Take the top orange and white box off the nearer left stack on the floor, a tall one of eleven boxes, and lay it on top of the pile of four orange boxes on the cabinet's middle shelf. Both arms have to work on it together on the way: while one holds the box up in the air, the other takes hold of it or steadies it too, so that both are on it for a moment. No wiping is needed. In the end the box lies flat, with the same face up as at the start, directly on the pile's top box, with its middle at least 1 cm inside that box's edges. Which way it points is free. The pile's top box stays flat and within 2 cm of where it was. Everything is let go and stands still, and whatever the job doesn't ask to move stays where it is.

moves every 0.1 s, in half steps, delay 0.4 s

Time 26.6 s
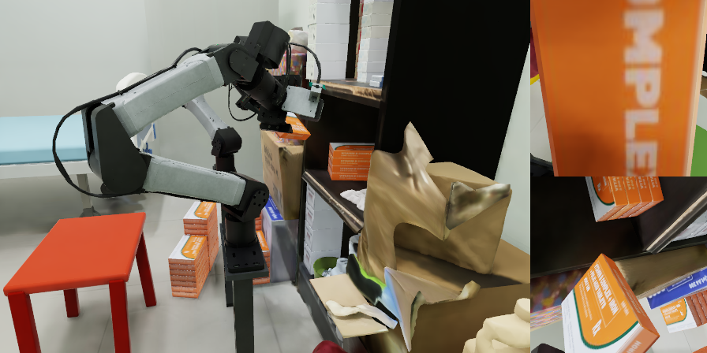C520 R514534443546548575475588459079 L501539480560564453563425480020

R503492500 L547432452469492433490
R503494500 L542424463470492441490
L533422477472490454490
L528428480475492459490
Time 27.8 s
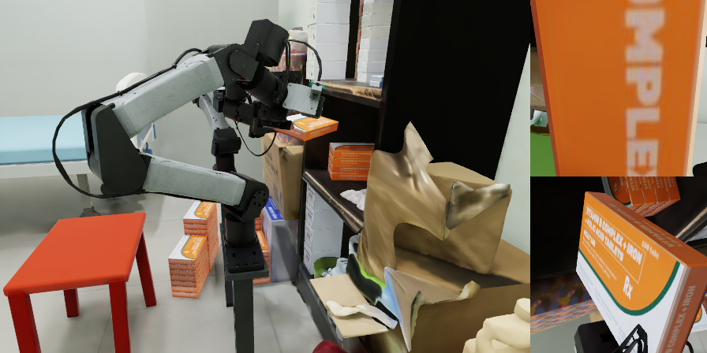C520 R514532444547544577476590464079 L510542463581517444513402488020

L510454503484494484490
L508462504486494488490
L508464504487494489490
L508468504487494489490
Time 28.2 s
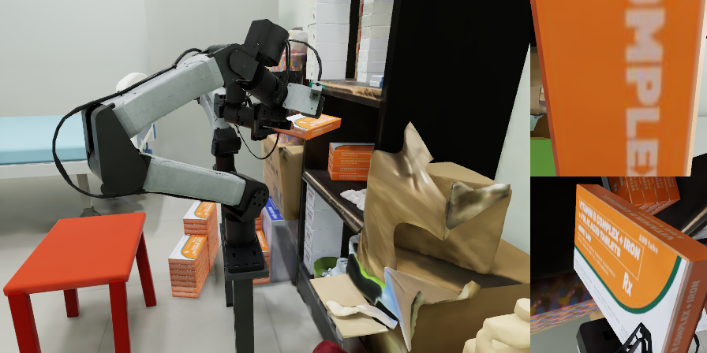C520 R514532444547544577476590464079 L510541460581511443506401490020

L507472503489496491490
L504476502490498493490
L501478502492500496490
L500484500493500497490
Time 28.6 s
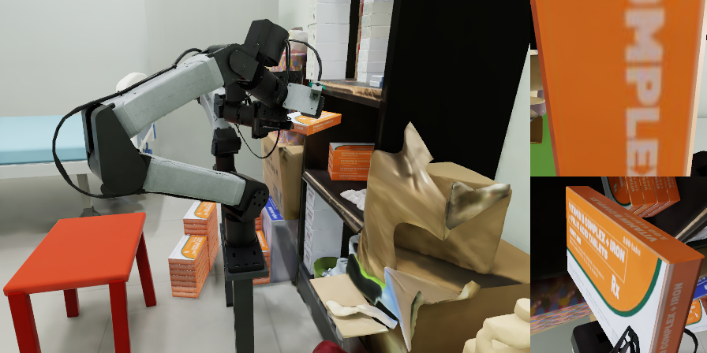C520 R514532444547544577476590463079 L511539461582507444504400492020

L500490500
L500492500
hold
hold
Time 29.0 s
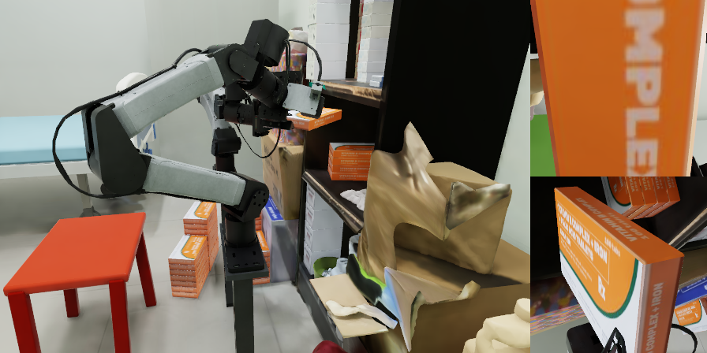C520 R514532444547544577476590463079 L511537461583503444501400495020

hold
R503508508513504493508
R504514517526508484508
R510520525535512477507
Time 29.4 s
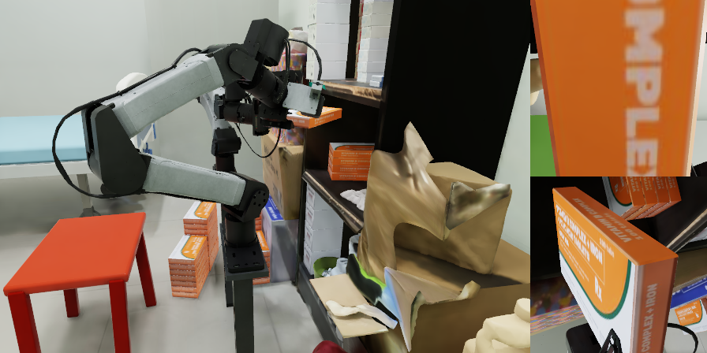C520 R514531444547544577476590464079 L511536461583502445500400497020

R520514525543518477500
R541500527544524476500
R550492528544524479500
R550486528539520482500
R541482527534512483500
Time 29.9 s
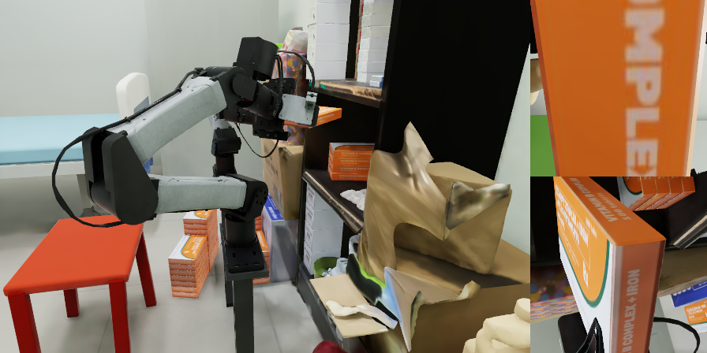C520 R512536448547534581484594470087 L511536461583502445500400497020

R530480525531506485500
R518484519522504489500
R513490518517502493495
R512494516514500495495
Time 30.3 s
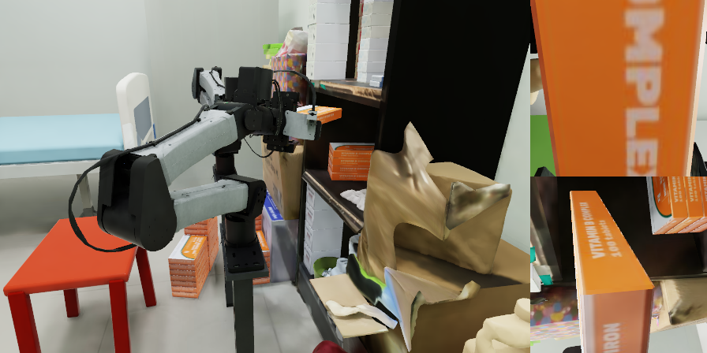C520 R518540452556518581491598485088 L511536461583502445500400497020

R512506516510500497500
R510512515509500499500
R509512516509498499500
R509510516509498499500
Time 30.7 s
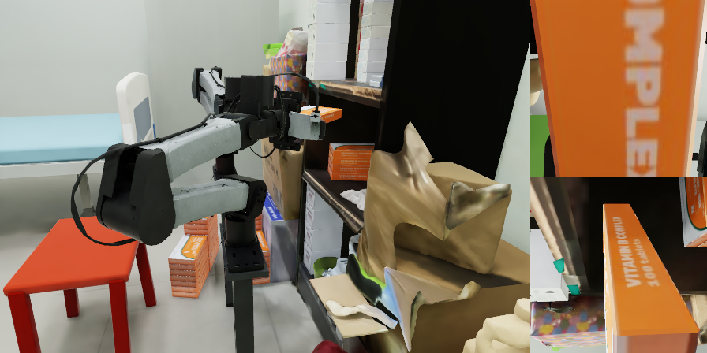C520 R521537455559507581496600494085 L511536461583502445500400496020

R507510513507498500476
R503506508507498500476
R500504503507498500487
R500506503
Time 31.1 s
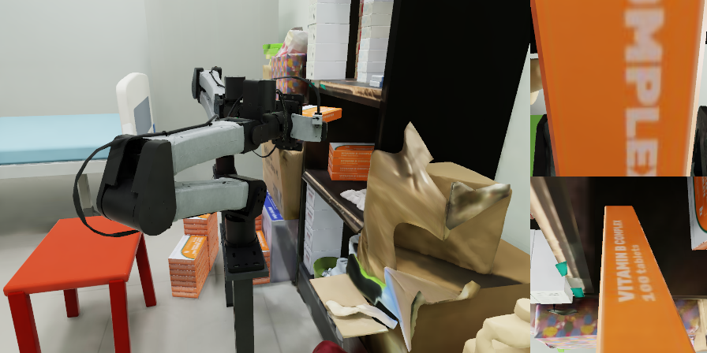C520 R523539457559504580498600496084 L511536461583502445500400497020

R500510503
R500510503
R500510503501498502460
R497504502501498502460
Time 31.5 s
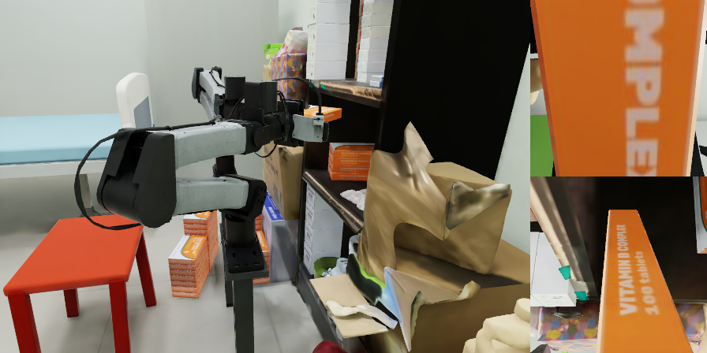C520 R523538458560502580499600498060 L511536461583502445500400497020

R498500501501498502460
R498502501500498500477
R498502501500498500480
R498502501500500500481
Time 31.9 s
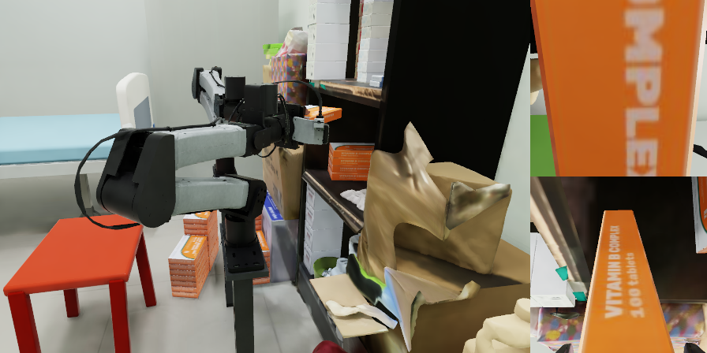C520 R524539458559502580498600499043 L511536461583502445500400497020

R498502501500500500481
hold
hold
hold
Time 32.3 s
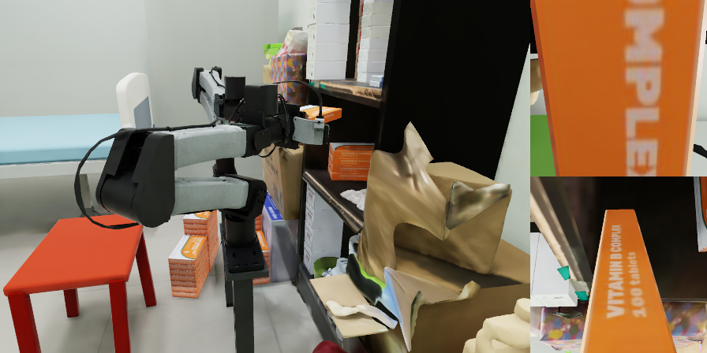C520 R524539458559501581498600500020 L511536461583502445500400497020

hold
L500500500500500500540
L500500500500500500540
L500500500500500500540
R500492497 L500504500500500500521
R500488497 L500506500501500502515
R500488497 L500506500503500500506
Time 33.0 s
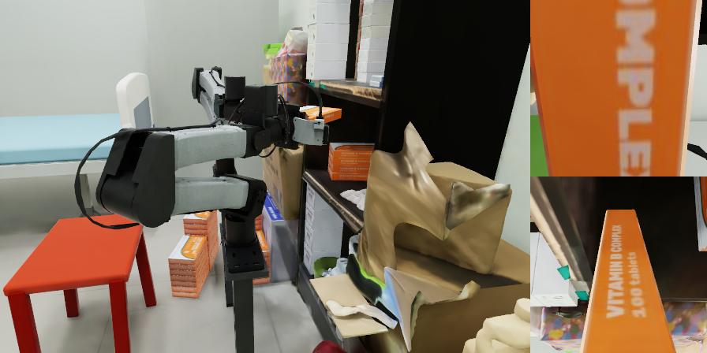C520 R523540459559502581498600500019 L511536461583502445500400497043

R502488499 L500508500
R502488499 L500508500
R502488499 L500508500
R502490499 L482518513505500504500
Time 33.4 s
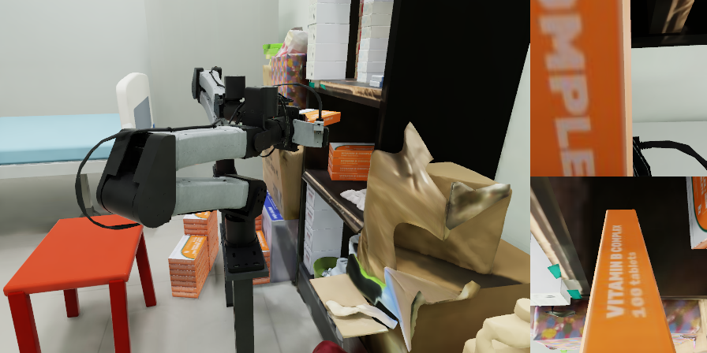C520 R523541459559503581497600499020 L511535461583501445500400498077

R502490499 L464528526509500509500
R500490500 L453534534512502513500
R500490500 L454542538518500519500
R514488520502504499490 L463540534526500523500
R526488543502506499490 L464522533529502523500
R533492560502514499490 L458494530526510523500
